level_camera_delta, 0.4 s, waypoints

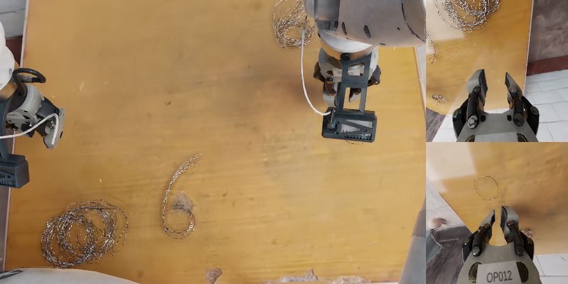R 49 820 372, -1 100 -10, -98 1 19, 11. L -402 749 316, -1 100 -9, -99 0 15, 39. Camera 851, -18 92 35, 98 19 0

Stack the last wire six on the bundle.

R498521506499499501501 L500500500500500500501
